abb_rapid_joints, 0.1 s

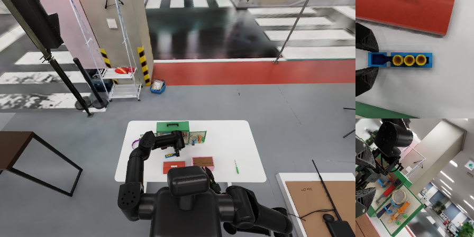R joints 12 -59 73 -120 -45 -67 -21, 279 -132 216, 93 35 7, 29 -64 -71, 35. L joints -84 10 -108 -69 -126 -65 29, 479 61 13, 0 1 -100, 97 26 0, 25. Camera -114 14 1263, 62 3 -79, 2 -100 -2
T_ROB_R: MoveAbsJ [11.9,-58.9,72.7,-119.5,-45.0,-67.0,-21.1], vmax, fine, tool0;
T_ROB_R: g_MoveTo 34.8;
T_ROB_L: MoveAbsJ [-84.1,9.6,-108.2,-68.9,-125.9,-64.8,29.1], vmax, fine, tool0;
T_ROB_L: g_MoveTo 25.5;

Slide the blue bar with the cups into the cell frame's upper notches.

T_ROB_R: g_MoveTo 35.1;
T_ROB_L: MoveAbsJ [-84.4,9.6,-108.2,-69.0,-125.8,-64.8,29.2], vmax, fine, tool0;
T_ROB_L: g_MoveTo 0.0;
